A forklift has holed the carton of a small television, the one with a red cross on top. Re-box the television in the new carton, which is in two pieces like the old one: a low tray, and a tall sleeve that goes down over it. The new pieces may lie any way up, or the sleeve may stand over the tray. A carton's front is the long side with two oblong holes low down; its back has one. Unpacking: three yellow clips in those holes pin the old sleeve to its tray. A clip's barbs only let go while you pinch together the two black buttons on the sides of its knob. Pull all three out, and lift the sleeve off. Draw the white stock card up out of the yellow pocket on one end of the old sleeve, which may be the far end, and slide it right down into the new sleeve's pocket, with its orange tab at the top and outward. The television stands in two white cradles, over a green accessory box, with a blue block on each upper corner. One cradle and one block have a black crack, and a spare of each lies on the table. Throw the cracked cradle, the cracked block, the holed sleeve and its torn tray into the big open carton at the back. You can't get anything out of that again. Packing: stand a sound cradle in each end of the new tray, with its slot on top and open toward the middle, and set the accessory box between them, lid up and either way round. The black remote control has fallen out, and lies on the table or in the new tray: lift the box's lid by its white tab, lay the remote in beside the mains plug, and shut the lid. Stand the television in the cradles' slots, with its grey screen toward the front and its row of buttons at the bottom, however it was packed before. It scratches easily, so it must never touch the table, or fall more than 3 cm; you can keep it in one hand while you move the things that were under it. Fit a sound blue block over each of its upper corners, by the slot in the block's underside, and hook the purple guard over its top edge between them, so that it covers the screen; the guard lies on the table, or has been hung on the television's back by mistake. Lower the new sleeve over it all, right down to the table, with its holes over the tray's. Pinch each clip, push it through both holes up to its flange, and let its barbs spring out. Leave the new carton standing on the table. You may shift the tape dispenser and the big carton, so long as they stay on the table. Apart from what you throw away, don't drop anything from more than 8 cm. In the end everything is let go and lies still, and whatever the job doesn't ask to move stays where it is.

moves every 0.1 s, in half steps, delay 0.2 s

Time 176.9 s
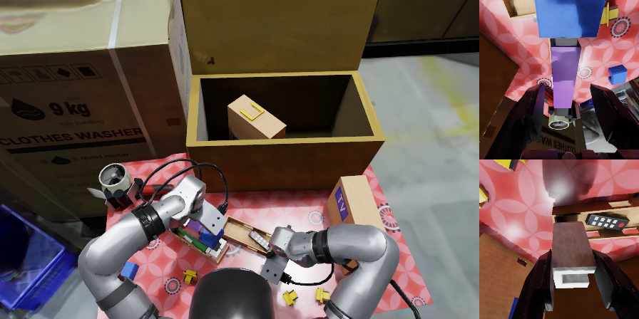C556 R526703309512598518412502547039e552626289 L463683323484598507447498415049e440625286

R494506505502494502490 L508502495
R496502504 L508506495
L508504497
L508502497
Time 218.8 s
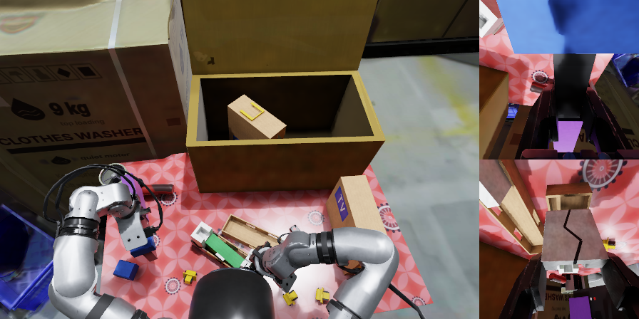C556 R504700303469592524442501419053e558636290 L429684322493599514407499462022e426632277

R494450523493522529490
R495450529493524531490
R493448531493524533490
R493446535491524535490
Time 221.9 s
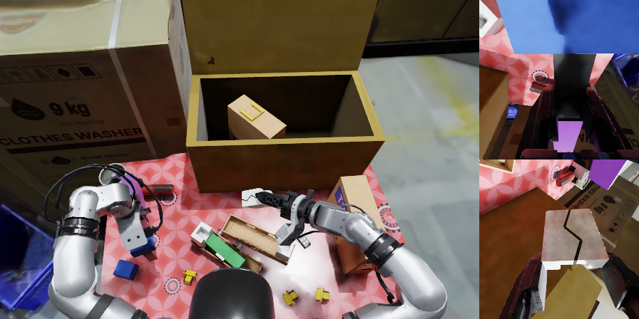C556 R510665331428548550436426478053e572635272 L429684322493599514407499462022e426632277

R496492498
R496494498
R496494498
R496494500
R496494498
R496494498
R496494500
R498494500
R498494500
R506478516498508516490
R513462531495518529490
R520450540494524539490
R524448544494526541490
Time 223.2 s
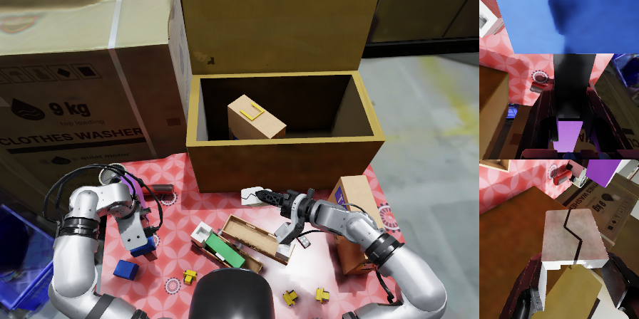C556 R510663332427545551439423480053e572635272 L429684322493599514407499462022e426632277

R529448545494526543490
R531448545494526543490
R533448545494524543490
R532450543494524543490
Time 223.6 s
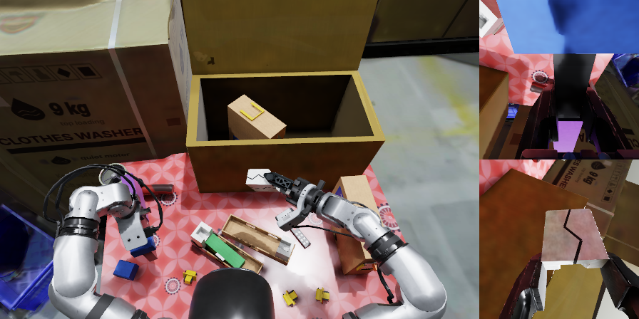C556 R513656339427531561456411492053e572635272 L429684322493599514407499462022e426632277

R533452545492524543490
R532454543492522543490
R537454545492522543490
R539456544492522543490
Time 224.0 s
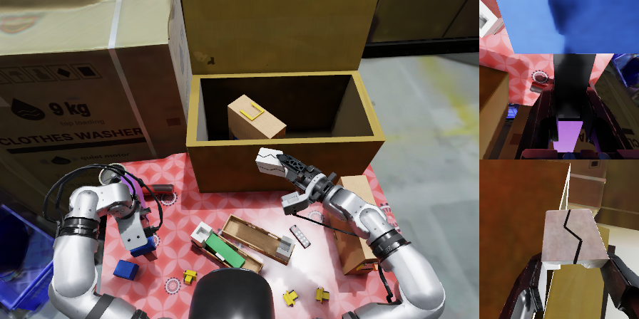C556 R518648347431517570478402502053e572636273 L429684322493599514407499462022e426632277

R539462544492522543490
R540470544490522543490
R542474544490524543490e497520514
R544476544490524543490e497522514
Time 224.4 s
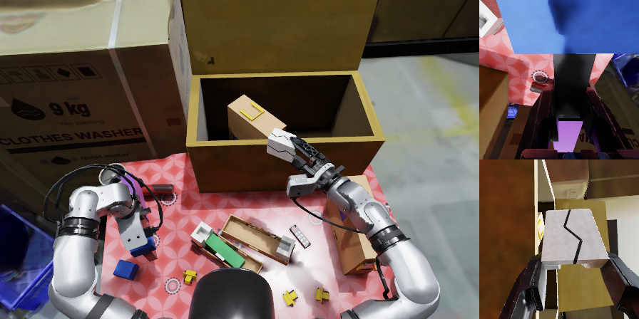C556 R524643354438506578502400510053e571637275 L429684322493599514407499462022e426632277

R542472542492522543490
R542466540494522543490
R544476540490522541490
R546482540490522541490
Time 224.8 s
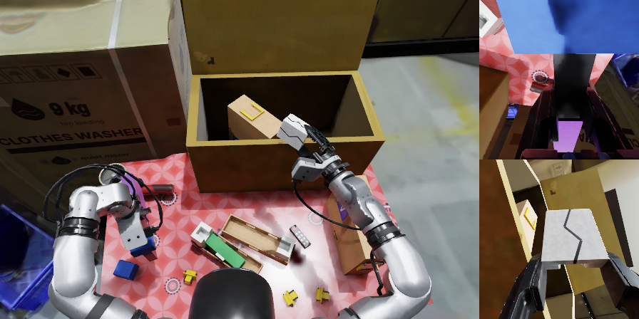C556 R531641362449499586528405515053e570641278 L429684322493599514407499462022e426632277

R546484540488522541490
R546486538488522541490
R546486536488522541490
R544484534490522541490
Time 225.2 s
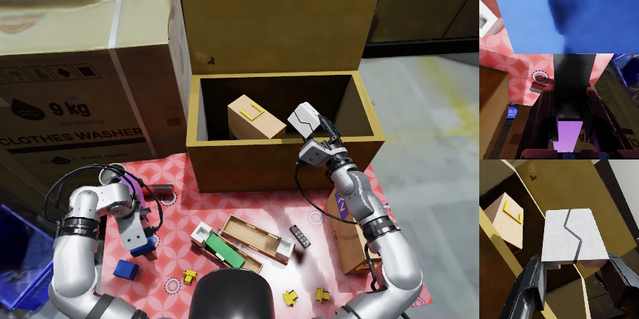C556 R538640370462496593551416517053e568642282 L429684322493599514407499462022e426632277

R541484532492522541490
R541482532492522541490
R543482530492522541490
R541484526492522541490
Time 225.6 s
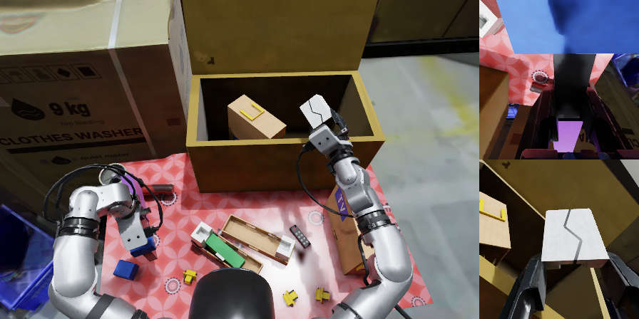C556 R546640377478497597574434515053e565644286 L429684322493599514407499462022e426632277

R528486515495514529490
R523488512494512525490
R519488510496512522490
R517490512496512522490
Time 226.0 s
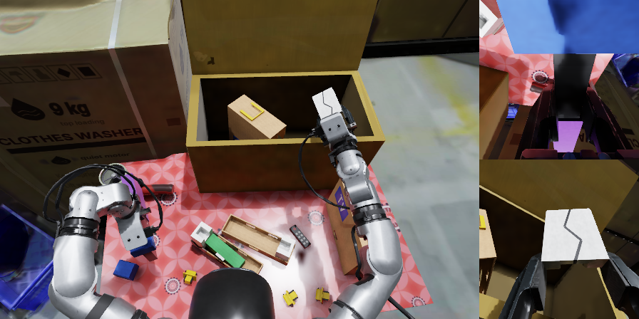C556 R552639381488500599586449510053e562644288 L429684322493599514407499462022e426632277

R513488507498508516490
R511486507499508514490
R509488505499508514490
R509488507498508516490
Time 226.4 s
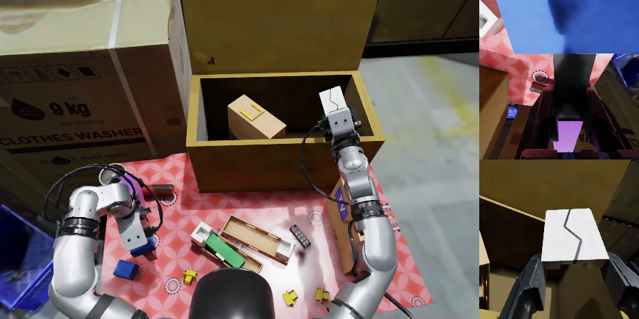C556 R556639383495503600591460505053e560644290 L429684322493599514407499462022e426632277

R509488507498508516490
R511488507497508514490
R504490504501504508490
R500488500
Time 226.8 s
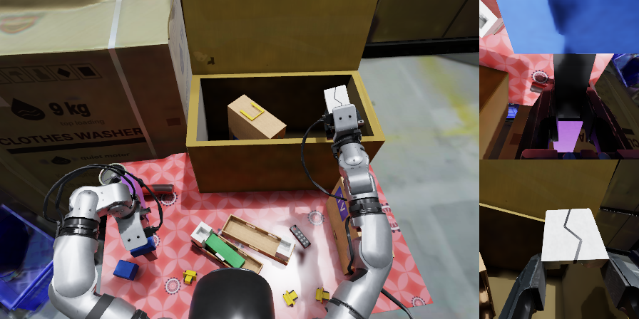C556 R558640384501505600595469501053e558643291 L429684322493599514407499462022e426632277

R494486501
R494488501
R494488501
R490488501
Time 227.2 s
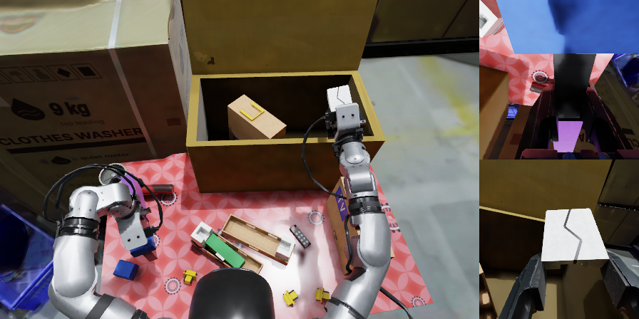C556 R559640385503506600596472499053e557643292 L429684322493599514407499462022e426632277

R492488501
R492488501
R492488499
R492488499
R490488501
R496488500
R498488500
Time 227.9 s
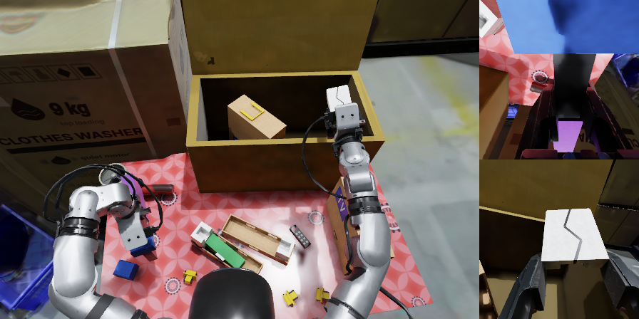C556 R559639385502506600596472500053e557643292 L429684322493599514407499462022e426632277

R494488499
R494488499
R492488501
R496488500
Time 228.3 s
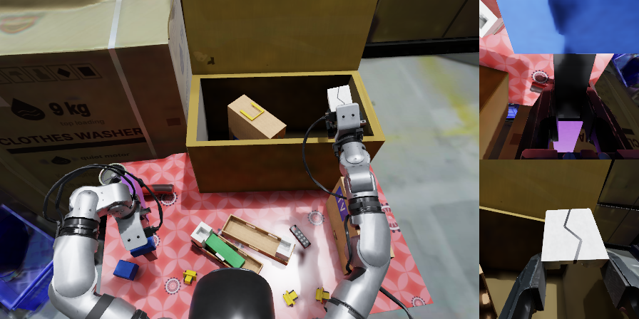C556 R559640385502506600596472500053e557643292 L429684322493599514407499462022e426632277

R498488500
R494488499
R494488499
R492488499
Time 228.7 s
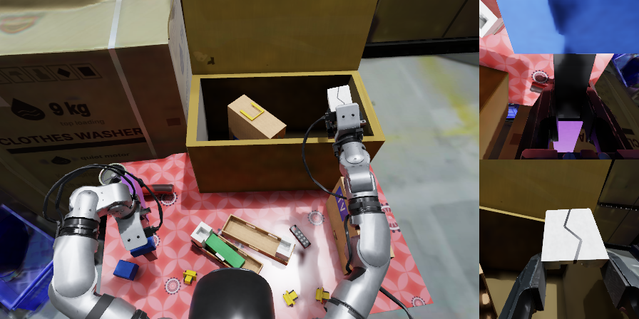C556 R559640385503506600596472499053e557643292 L429684322493599514407499462022e426632277

R496488500
R498488500
R498488500
R494488499
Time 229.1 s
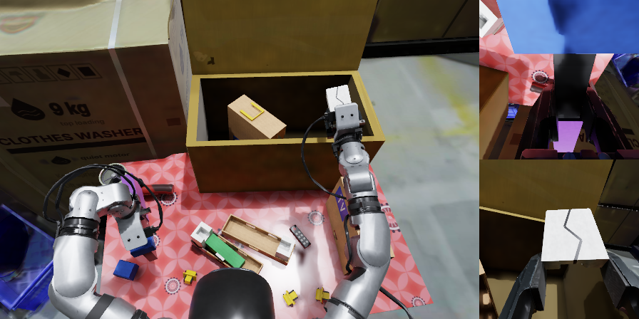C556 R559639385502506600596472499053e557643292 L429684322493599514407499462022e426632277

R494488499
R492488501
R498488500502500500528
R498488500502500500528
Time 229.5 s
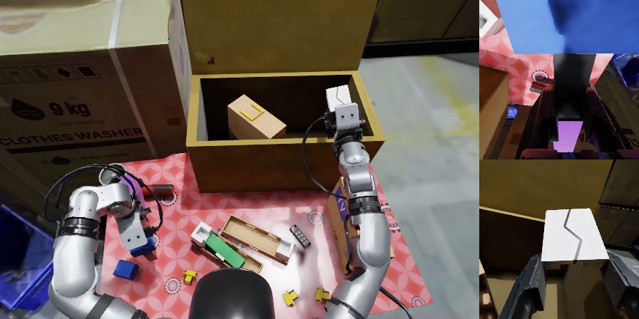C556 R559639385502506600596472500053e557643292 L429684322493599514407499462022e426632277

R494488499502498500523
R492486499502498500505
R492486499
R494486501
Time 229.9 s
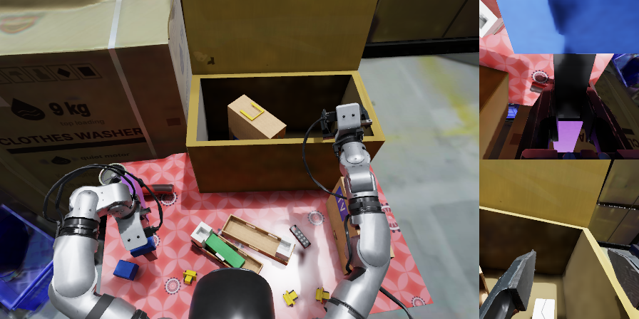C556 R559640385503506600596472499079e557643292 L429684322493599514407499462022e426632277

R494486501
R494486501
R490486499
R490486499
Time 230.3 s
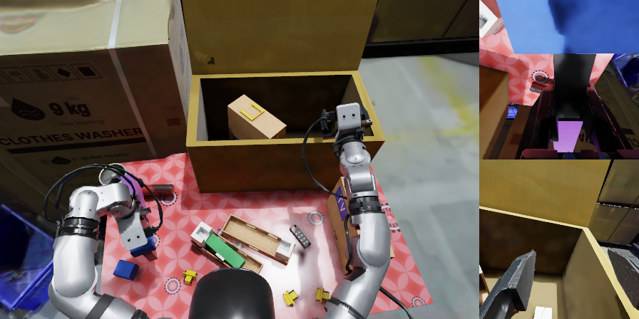C556 R560640385503507600596472499079e557643292 L429684322493599514407499462022e426632277

R490486501
R496488500
R496488500
R492486499
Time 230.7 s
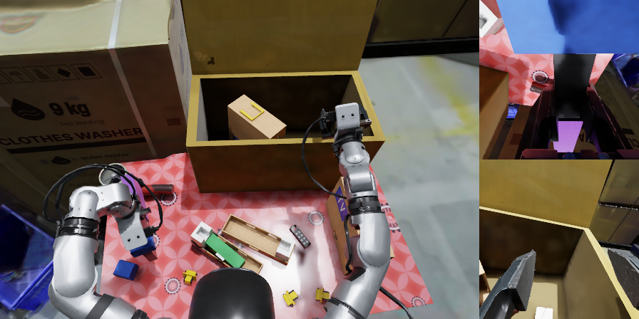C556 R559640385503507600596472499079e557643292 L429684322493599514407499462022e426632277

R492486499
R492486499
R496488500
R496488500
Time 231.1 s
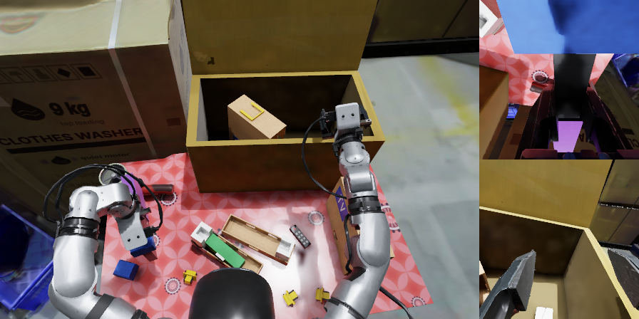C556 R559640385502507600596472500079e557643292 L429684322493599514407499462022e426632277

R498490500
R494490501
R494490501
R496490500
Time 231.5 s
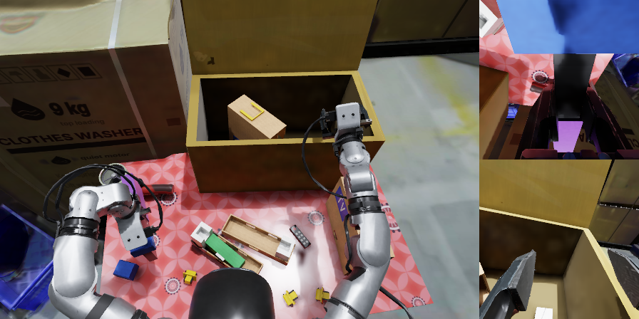C556 R559639385503506600596473499079e557643292 L429684322493599514407499462022e426632277

R496492500
R494490501
R494492501
R494492501
R494492501
R494492501
R494492501
R494492501
R496494500
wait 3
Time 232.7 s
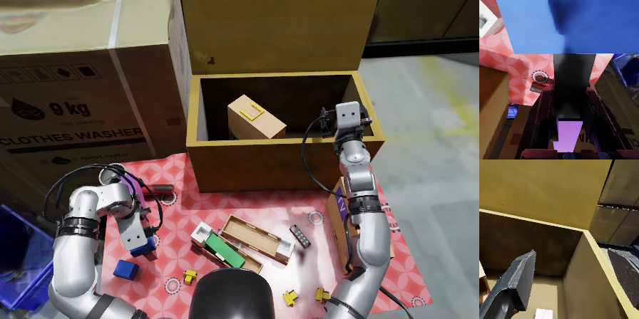C556 R559638385502506600596472499079e557642292 L429684322493599514407499462022e426632277

R480494498507490485492
R461490496509482473492
R449488493512476463495
R453492491512476461500
R453494489512476463500
R451494489512476463500
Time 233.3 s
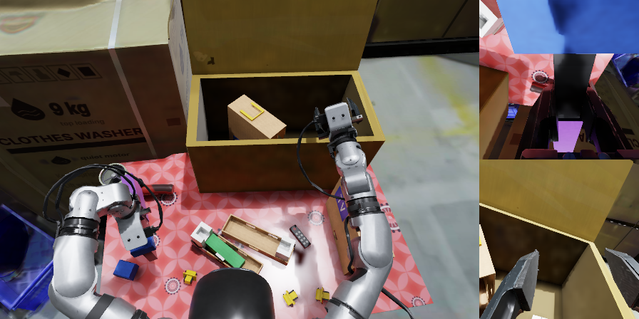C556 R551636384491500600591458508072e558642291 L429684322493599514407499462022e426632277

R450496485512476463500
R452496481512476461500
R451496477512476461500
R450500477512476463500
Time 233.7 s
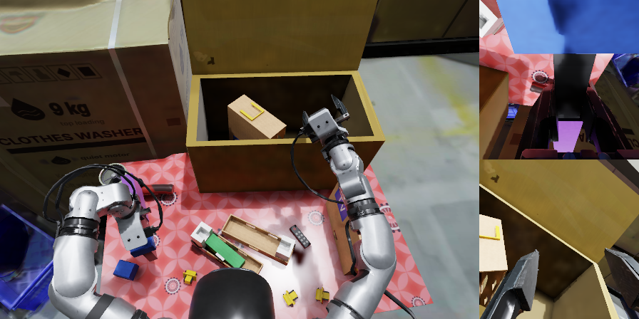C556 R541635381475496597577438517072e560643290 L429684322493599514407499462022e426632277

R449498473514474462500
R449496471514474462500
R451496467514476462500
R448498465515476464500
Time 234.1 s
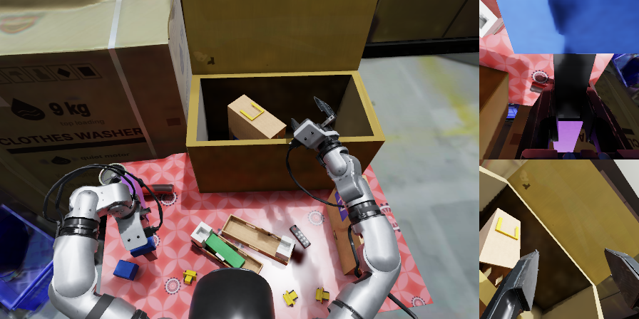C556 R532635377459496591557421523072e561642289 L429684322493599514407499462022e426632277

R448504463515476464500
R450506463515476464500
R452510460512476463500
R454512460512476463500e508504495
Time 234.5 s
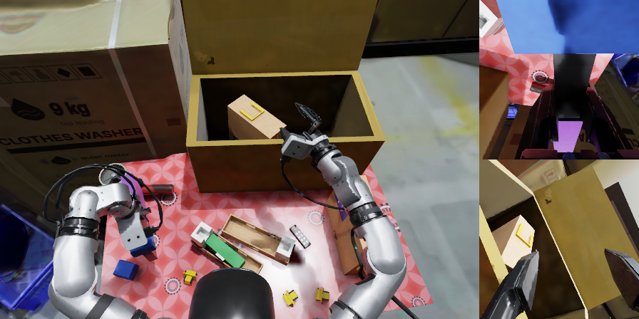C556 R522636370444500583535409523072e563641287 L429684322493599514407499462022e426632277

R454518460512476463500e506506495
R456516460515476466500
R454520460515474464500
R458524460515476464500
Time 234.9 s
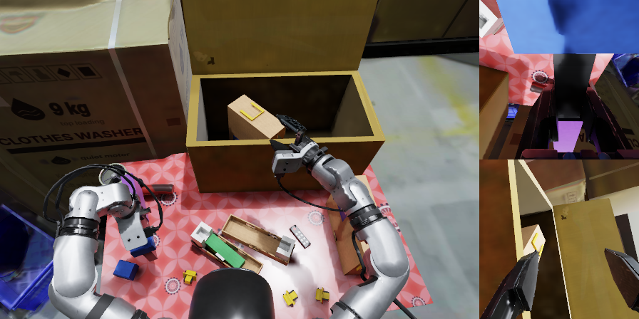C556 R513640363432509573509403520072e563640287 L429684322493599514407499462022e426632277

R460532464515476464500
R460538462515476464500
R461540468515476464500
R459542470515476464500
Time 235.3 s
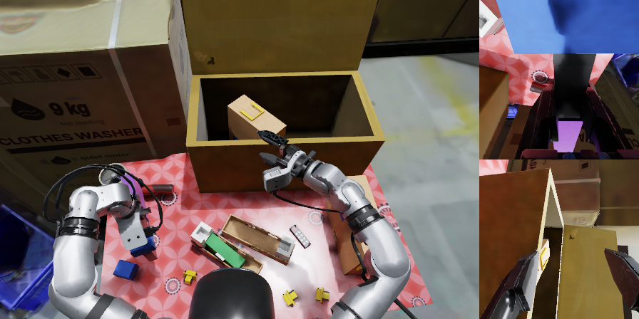C556 R506646355424519562484402512072e563640286 L429684322493599514407499462022e426632277

R463544475515478464500
R463546475515478466500
R463546473515476466500
R465548473515476466500
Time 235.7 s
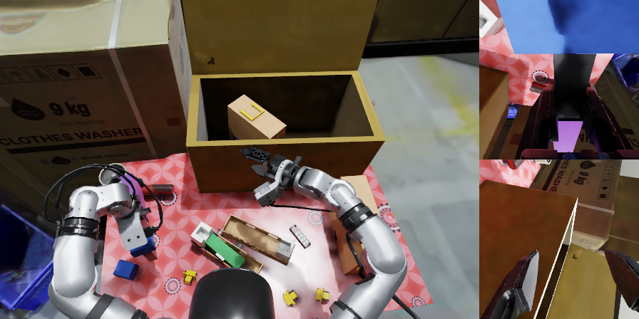C556 R499654349421532552462408499072e562639288 L429684322493599514407499462022e426632277

R467548473515474466500
R469548473515474466500e483512516
R471548473515476466500e483512516
R471544475517476466500
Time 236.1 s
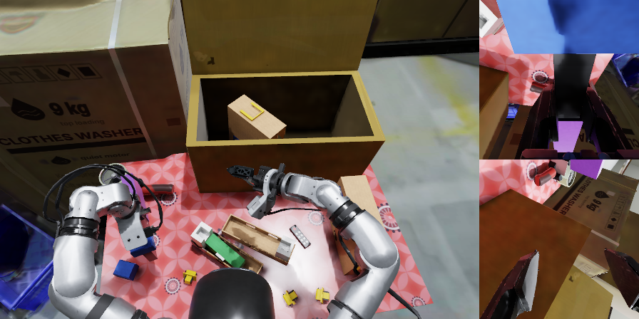C556 R492663343422546542444419484072e559639290 L429684322493599514407499462022e426632277

R471546473517476466500
R471548473515474466500
R475550474515474466500
R475548474515474468500
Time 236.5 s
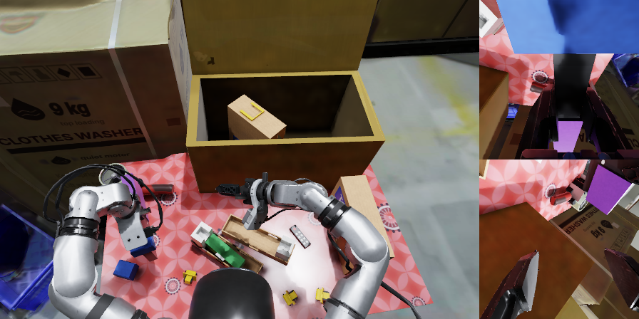C556 R487672338426559534432434467072e555640293 L429684322493599514407499462022e426632277

R478548476517476468500
R477550474517476468500
R477550474517476468500
R478550476517474468500
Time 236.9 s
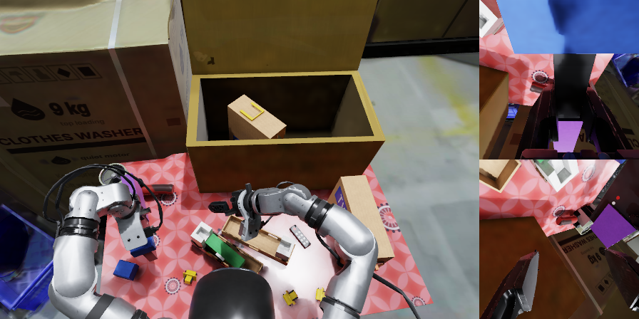C556 R483682332436572527428455447072e549640296 L429684322493599514407499462022e426632277

R478550476517474468500
R480552478519474468500
R482552480519476470500
R484548483517478472500e463520510
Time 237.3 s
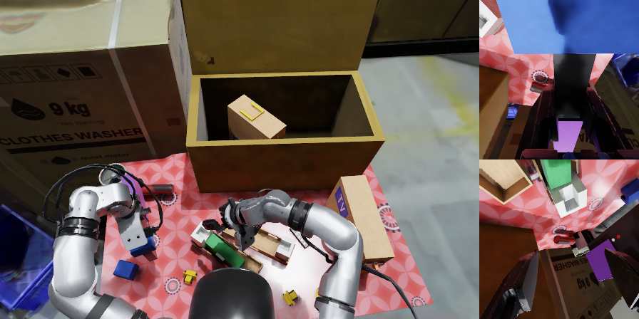C556 R479691327445580524431473433072e543640298 L429684322493599514407499462022e426632277

R487536489512484481500e471518507
R490528497509490487500
R490524499507494491500
R492524499507494491500
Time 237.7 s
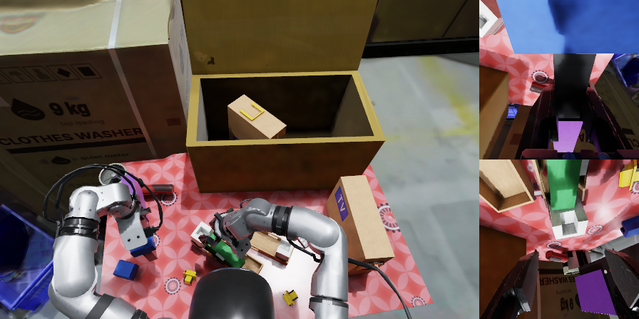C556 R476698323455586524439489422072e536643300 L429684322493599514407499462022e426632277

R494520501505496493500
R494516503506498495500
R494516503504498496500
R494514501504498496500
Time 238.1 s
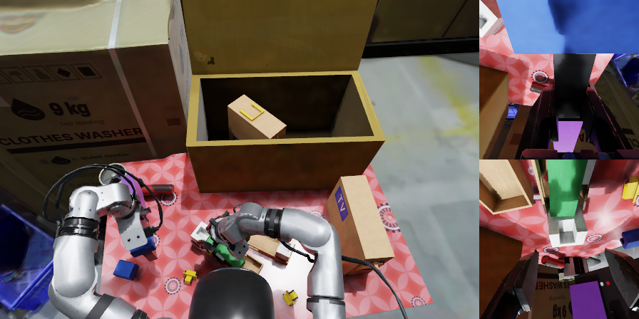C556 R475702322459588525442496418072e533644300 L429684322493599514407499462022e426632277

R494514501504498496500
R496512500504498498500
R496508504
R498504504
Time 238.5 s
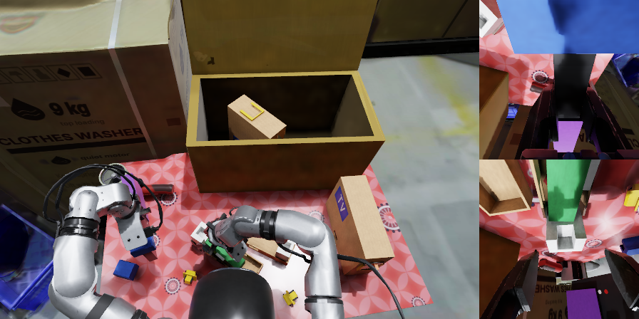C556 R474704321461589525444500417072e531645300 L429684322493599514407499462022e426632277

R496502502
R498502502
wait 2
R498502502
R498502502
hold
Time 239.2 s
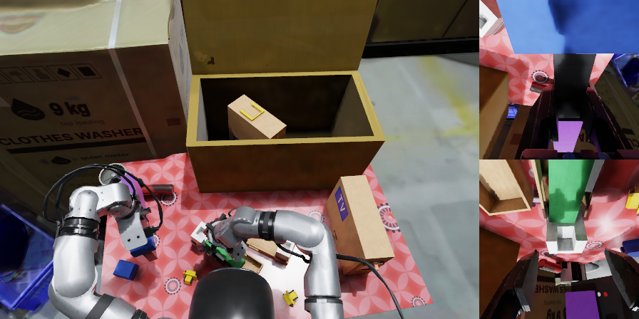C556 R474705321462589526445501416072e530645300 L429684322493599514407499462022e426632277

hold
hold
hold
hold
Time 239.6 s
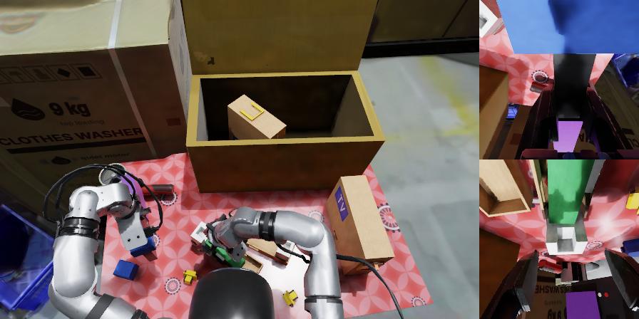C556 R474705322461588526445500417072e530645300 L429684322493599514407499462022e426632277

hold
R495502507502500502500
R491504513504502502500
R489510513
R491516509
R491524509
R489528511
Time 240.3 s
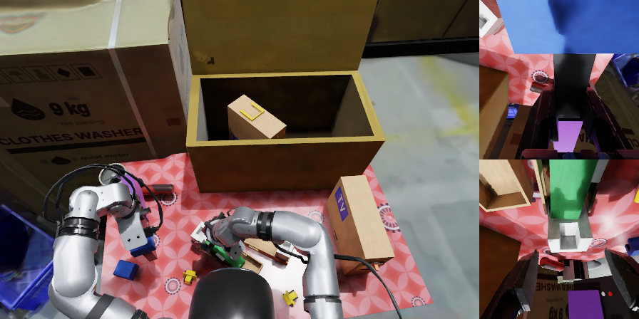C556 R472706324461587528444501417072e529646300 L429684322493599514407499462022e426632277

R493520509
R497516508
R497516506
R494518505
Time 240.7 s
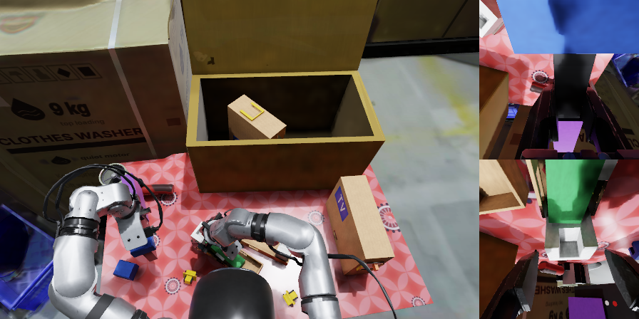C556 R470710325461587529443501418072e526649300 L429684322493599514407499462022e426632277

R497518506
R497516506
R498512504
R498512504
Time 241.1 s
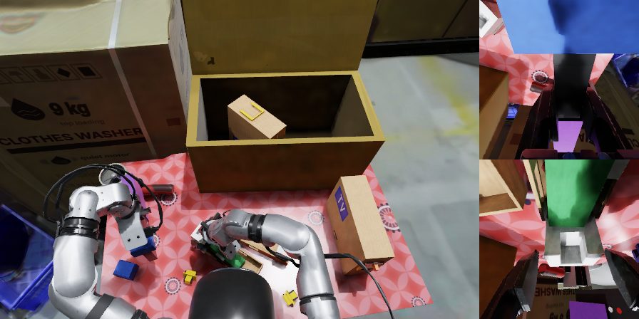C556 R469713326461587529443501418072e524651300 L429684322493599514407499462022e426632277

R498514502
R498510502500500500460
R502506502500500500460
R502504500500498500460
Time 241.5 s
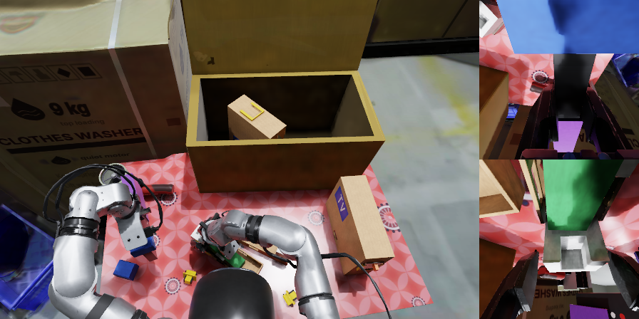C556 R468714327460587529443501418065e523652300 L429684322493599514407499462022e426632277

R502502500500498498460
R504502500500500498460
R504504500500500498460
R502504498
